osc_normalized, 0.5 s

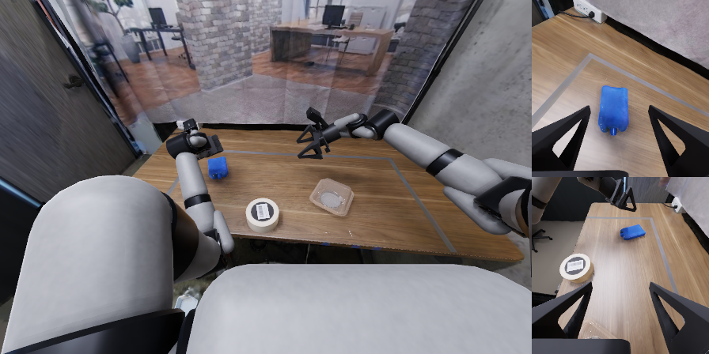R 568 -67 202, 7 81 -58, 100 -9 0, 89. L 637 296 139, 78 6 -63, 28 -92 27, 88. Base. Camera 66 59 562, 70 0 -71, 0 -100 0

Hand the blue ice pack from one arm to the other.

[0.000, 0.000, -0.207, 0.000, 0.000, 0.000, -0.99, -0.001, -0.001, -0.209, 0.000, 0.000, 0.000, -0.99, 0.000, 0.000, 0.000]
